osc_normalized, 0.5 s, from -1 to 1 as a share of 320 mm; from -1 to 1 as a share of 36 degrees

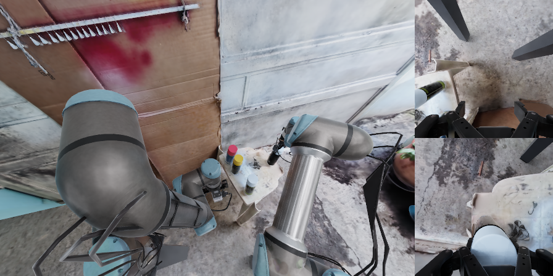R 712 -399 168, -8 7 -99, -53 84 10, 65. L 313 42 354, 0 0 -100, -34 94 0, 88. Camera 72 -10 1213, 56 12 -82, 11 -99 -7

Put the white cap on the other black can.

[-0.078, 0.177, 0.016, -0.001, 0.004, 0.000, 0.42, 0.000, 0.000, 0.000, 0.000, 0.000, 0.000, -1.00]
